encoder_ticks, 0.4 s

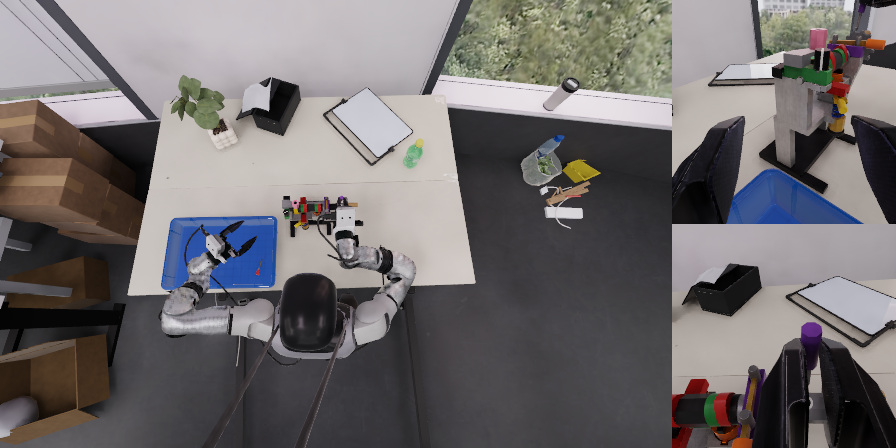R joints -61 -44 34 -40 96 29 -86, 343 -61 250, 98 8 -19, 7 -100 -5, 9. L joints -60 111 -104 -12 -102 -56 -50, 257 219 198, 69 -72 -6, -72 -69 -2, 59. Camera 19 -43 1053, 30 0 -95, 3 -100 1
1354,1551,2431,1598,3140,2374,1072,9,1365,3316,860,1909,890,1414,1475,59

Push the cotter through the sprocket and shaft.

1390,1562,2451,1587,3090,2363,1078,0,1365,3316,860,1909,890,1414,1475,60
